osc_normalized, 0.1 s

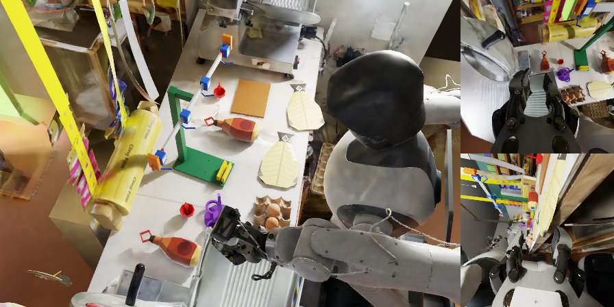R 126 -448 36, 91 39 -10, -2 -20 -98, 60. L 352 343 409, 81 -10 -58, -12 -99 0, 23. Camera 239 700 1335, 14 -53 -84, -97 -26 1

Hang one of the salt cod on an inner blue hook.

[0.007, 0.039, -0.035, 0.072, -0.018, -0.020, 0.00, 0.000, 0.000, 0.000, 0.000, 0.000, 0.000, 0.61]
